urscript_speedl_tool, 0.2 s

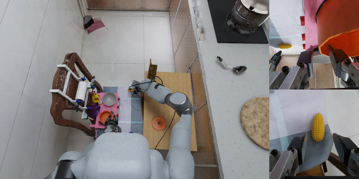R -5 1341 598, -29 90 32, 26 -24 93, 44. L -161 1265 347, -6 71 70, -99 1 -10, 23. Camera 1420, 1 91 41, 100 -1 0

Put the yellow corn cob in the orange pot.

speedl(in_tool([0.001, -0.009, 0.075, 0.03, 0.00, -0.08]), a=5) # right
rq_move(127) # right
speedl(in_tool([-0.006, -0.005, -0.040, 0.00, 0.00, 0.00]), a=5) # left
rq_move(195) # left
